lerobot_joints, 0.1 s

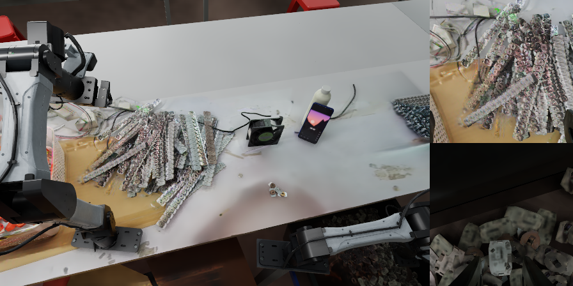R joints -78 160 92 -6 3 10, 88 -752 -219, 1 -28 -96, -100 -2 0, 32. L joints 12 77 99 -83 6 11, 280 321 323, 49 0 -87, 0 -100 0, 98. Camera -192 -39 842, 57 3 -82, 8 -100 3
{"right_j1.pos": -78.4, "right_j2.pos": 159.8, "right_j3.pos": 91.7, "right_j4.pos": -6.0, "right_j5.pos": 2.7, "right_j6.pos": 10.1, "right_grip.pos": 33, "left_j1.pos": 12.4, "left_j2.pos": 77.4, "left_j3.pos": 99.4, "left_j4.pos": -83.1, "left_j5.pos": 6.1, "left_j6.pos": 10.8, "left_grip.pos": 100}

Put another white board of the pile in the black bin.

{"right_j1.pos": -78.4, "right_j2.pos": 159.6, "right_j3.pos": 91.2, "right_j4.pos": -5.3, "right_j5.pos": 2.7, "right_j6.pos": 10.4, "right_grip.pos": 33, "left_j1.pos": 12.4, "left_j2.pos": 77.4, "left_j3.pos": 99.4, "left_j4.pos": -83.1, "left_j5.pos": 6.1, "left_j6.pos": 10.8, "left_grip.pos": 100}
